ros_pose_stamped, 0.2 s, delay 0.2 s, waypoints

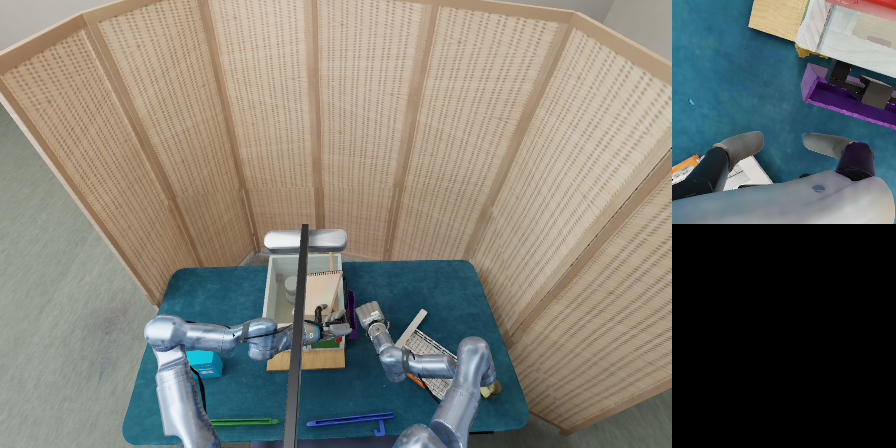R 447 -154 157, -3 -4 -100, 95 32 -4, 33, tips 7 100 117, -1 126 143, -13 85 74, -31 81 76, -47 82 64. L 416 -21 361, 97 11 -21, -7 -70 -71, 10, tips -14 94 106, 3 107 142, 13 71 73, 29 75 69, 47 77 66. Camera -111 -37 1283, 69 -1 -73, 0 -100 1
right_pose: {position: {x: 0.4470, y: -0.1537, z: 0.1572}, orientation: {x: -0.582, y: -0.813, z: 0.025, w: 0.001}}
right_gripper: {position: 0.0327}
right_thumb: {thumb_x: 0.0074, thumb_y: 0.1003, thumb_z: 0.1168}
right_index: {index_x: -0.0012, index_y: 0.1262, index_z: 0.1427}
right_middle: {middle_x: -0.0128, middle_y: 0.0852, middle_z: 0.0744}
right_ring: {ring_x: -0.0314, ring_y: 0.0813, ring_z: 0.0761}
right_little: {little_x: -0.0474, little_y: 0.0817, little_z: 0.0642}
left_pose: {position: {x: 0.4158, y: -0.0206, z: 0.3606}, orientation: {x: -0.729, y: 0.266, z: -0.565, w: 0.280}}
left_gripper: {position: 0.0101}
left_thumb: {thumb_x: -0.0140, thumb_y: 0.0944, thumb_z: 0.1062}
left_index: {index_x: 0.0029, index_y: 0.1069, index_z: 0.1419}
left_middle: {middle_x: 0.0134, middle_y: 0.0708, middle_z: 0.0735}
left_ring: {ring_x: 0.0295, ring_y: 0.0751, ring_z: 0.0689}
left_little: {little_x: 0.0474, little_y: 0.0766, little_z: 0.0661}

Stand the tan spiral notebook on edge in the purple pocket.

right_pose: {position: {x: 0.4320, y: -0.1737, z: 0.1522}, orientation: {x: -0.493, y: -0.860, z: 0.079, w: -0.104}}
right_gripper: {position: 0.0384}
right_thumb: {thumb_x: 0.0074, thumb_y: 0.1007, thumb_z: 0.1162}
right_index: {index_x: -0.0012, index_y: 0.1255, index_z: 0.1425}
left_pose: {position: {x: 0.4456, y: -0.0707, z: 0.4006}, orientation: {x: -0.758, y: 0.209, z: -0.598, w: 0.152}}
left_gripper: {position: 0.0000}
left_thumb: {thumb_x: -0.0139, thumb_y: 0.0943, thumb_z: 0.1067}
left_index: {index_x: 0.0028, index_y: 0.1074, index_z: 0.1421}
